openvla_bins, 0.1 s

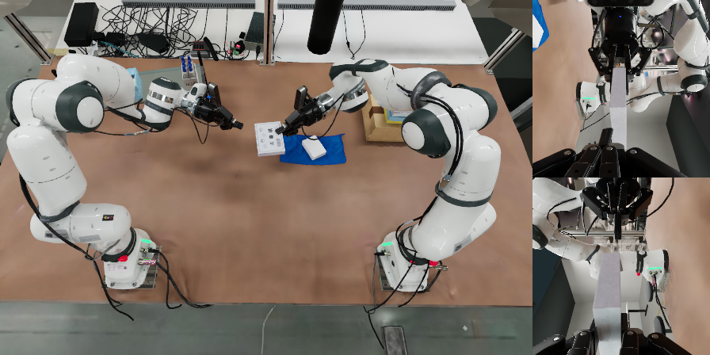R 46 -162 1041, -82 52 -23, -1 39 92, 25. L -99 -192 1060, 90 41 -16, 2 -40 -91, 0. Camera 1159, 2 -40 -91

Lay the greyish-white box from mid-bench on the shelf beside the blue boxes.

128 128 128 128 128 128 0 128 128 128 128 128 128 0
